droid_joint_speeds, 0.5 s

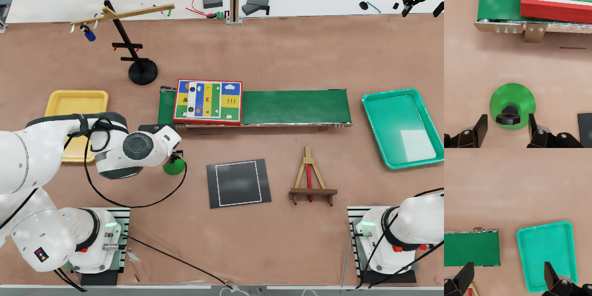R joints -5 7 3 -90 -1 94 1, 587 -542 409, -4 0 -100, -4 -100 0, 88. L joints -49 -14 1 -167 28 159 -77, 249 258 107, 22 2 -97, 4 -100 -1, 54. Camera -39 29 1042, 32 3 -95, -1 -100 -3

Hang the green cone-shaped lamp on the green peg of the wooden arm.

[0.00, 0.00, 0.00, 0.00, 0.00, 0.00, 0.00, 0.01, 0.03, 0.05, -0.02, 0.00, 0.05, 0.04, -0.04, 0.40]
